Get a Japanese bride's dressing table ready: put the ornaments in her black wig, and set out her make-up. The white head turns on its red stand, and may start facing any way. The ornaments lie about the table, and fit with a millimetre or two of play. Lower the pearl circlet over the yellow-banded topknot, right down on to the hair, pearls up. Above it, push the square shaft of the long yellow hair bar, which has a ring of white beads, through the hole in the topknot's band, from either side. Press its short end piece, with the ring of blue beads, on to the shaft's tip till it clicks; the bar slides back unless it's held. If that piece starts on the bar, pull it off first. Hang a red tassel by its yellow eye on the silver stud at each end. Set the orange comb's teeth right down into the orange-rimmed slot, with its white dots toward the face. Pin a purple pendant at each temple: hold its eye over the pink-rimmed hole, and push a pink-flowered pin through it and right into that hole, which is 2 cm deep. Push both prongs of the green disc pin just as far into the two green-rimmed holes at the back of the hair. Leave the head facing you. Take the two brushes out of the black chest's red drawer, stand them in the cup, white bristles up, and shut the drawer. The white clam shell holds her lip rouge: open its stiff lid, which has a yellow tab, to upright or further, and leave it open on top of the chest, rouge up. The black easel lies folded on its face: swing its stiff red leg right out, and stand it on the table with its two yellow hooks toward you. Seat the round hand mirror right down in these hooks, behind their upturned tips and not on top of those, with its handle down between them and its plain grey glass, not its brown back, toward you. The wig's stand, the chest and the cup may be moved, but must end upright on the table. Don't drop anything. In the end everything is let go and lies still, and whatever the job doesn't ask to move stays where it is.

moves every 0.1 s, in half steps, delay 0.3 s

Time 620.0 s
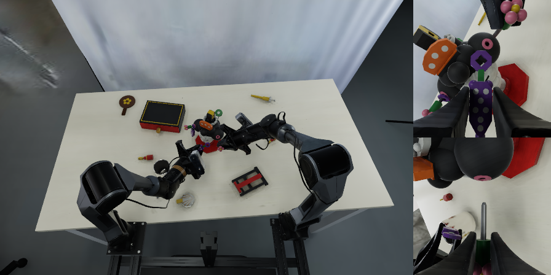C559 R516699364429570509566570473012 L498701363548531582541575448019

L515508519511496509490
L513508517509496509490
L513508515509496509490
L509508513510496507490
L511510511510498507490
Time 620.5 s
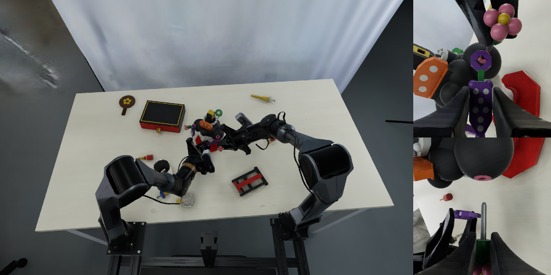C559 R516699364429570509566570473012 L504703368545527585535583455019

L513512509510500507490
L516512507507500509490
L514510503506500506490
L508506501504500504490
L500504502
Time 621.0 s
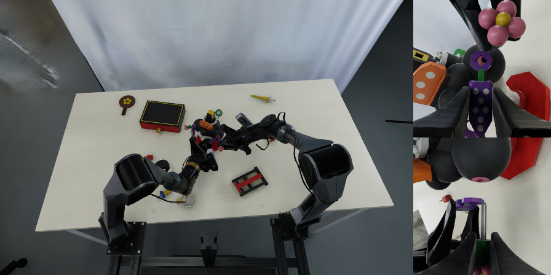C559 R516700364429570509566570472012 L506704371542525588533586460019

L496504502
L496504502
L496504502
L496502502
hold
